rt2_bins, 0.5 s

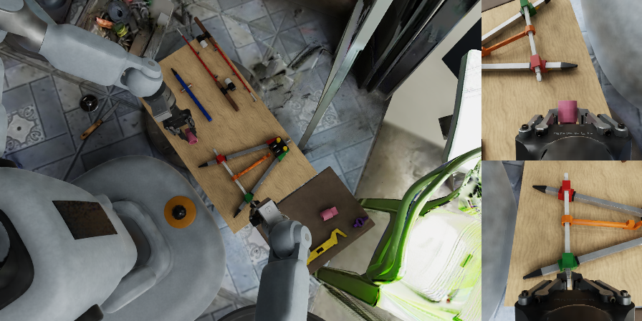R 388 -104 197, 0 48 -88, 100 0 0, 7. L 350 184 205, 8 -44 -89, -96 22 -20, 29. Camera 279 -181 1424, 13 17 -98, 81 -58 0

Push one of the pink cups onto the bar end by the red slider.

0 128 128 128 128 128 128 255 137 123 128 119 144 196 255
